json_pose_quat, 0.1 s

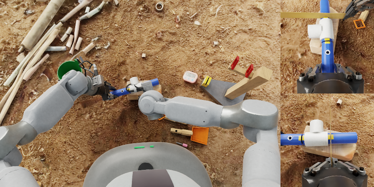R 438 -14 115, 34 3 -94, 25 -97 6, 2. L 459 137 95, 8 -47 -88, -97 -23 3, 32. Camera 148 25 1255, 26 0 -97, -2 -100 0
{"right": {"position": [0.438, -0.014, 0.115], "rotation": [0.009, 0.977, 0.128, 0.170], "gripper": 0.002}, "left": {"position": [0.459, 0.137, 0.095], "rotation": [0.164, 0.764, -0.597, 0.184], "gripper": 0.032}}

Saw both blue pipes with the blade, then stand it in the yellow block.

{"right": {"position": [0.457, -0.009, 0.114], "rotation": [0.008, 0.977, 0.126, 0.170], "gripper": 0.000}, "left": {"rotation": [0.164, 0.764, -0.597, 0.183], "gripper": 0.000}}
